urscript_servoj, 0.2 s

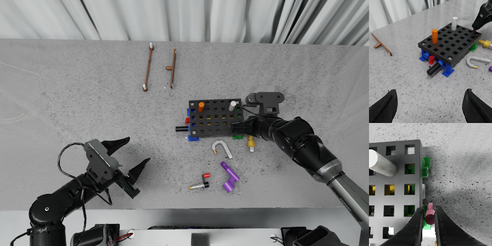R joints 25 83 -62 -7 44 26, 329 -144 78, 49 13 -86, 8 -99 -11, 10. L joints 16 42 -33 -63 62 80, 213 176 160, 68 -63 -37, -69 -72 -5, 67. Camera 61 52 740, 37 0 -93, 2 -100 0
servoj([0.4325, 1.4494, -1.0794, -0.1141, 0.7659, 0.4529]) # right
rq_move(230) # right
servoj([0.2724, 0.7249, -0.5764, -1.1077, 1.0784, 1.3979]) # left
rq_move(82) # left

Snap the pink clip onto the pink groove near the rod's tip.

servoj([0.4299, 1.4438, -1.0956, -0.1081, 0.7912, 0.4447]) # right
rq_move(255) # right
rq_move(80) # left
